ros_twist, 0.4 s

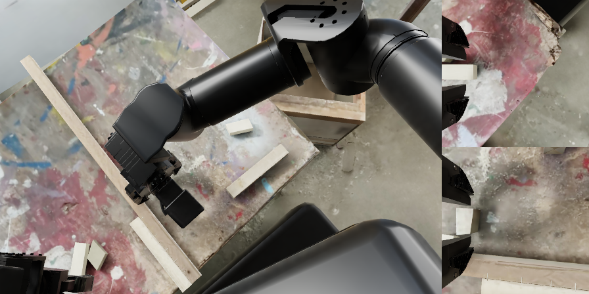R 363 14 22, 0 0 -100, -6 100 0, 44. L 318 264 48, -1 -1 -100, 71 70 -1, 35. Camera 171 3 877, 19 -16 -97, -64 -77 0

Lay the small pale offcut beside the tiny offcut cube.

right_twist: {linear: {x: 0.000, y: 0.000, z: 0.059}, angular: {x: 0.00, y: 0.00, z: 0.00}}
right_gripper: {position: 0.044}
left_twist: {linear: {x: 0.000, y: 0.000, z: 0.000}, angular: {x: 0.00, y: 0.00, z: 0.00}}
left_gripper: {position: 0.035}
